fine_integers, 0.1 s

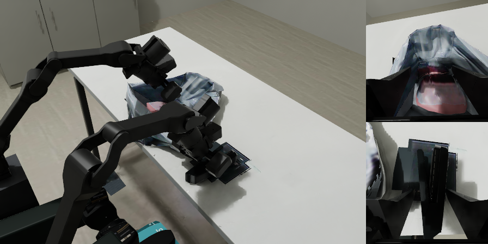R 509 -190 25, 40 -7 -91, 8 -99 11, 65. L 582 106 105, 68 8 -73, -1 -99 -12, 86. Camera 58 -688 742, 45 62 -64, 81 -59 0
50870,-18993,2543,29824,1615,6248,6540,58201,10631,10491,-28220,767,-11087,8600

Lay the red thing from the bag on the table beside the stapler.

50818,-19162,2426,29808,1577,6193,6469,58200,10652,10489,-28209,783,-11068,8600
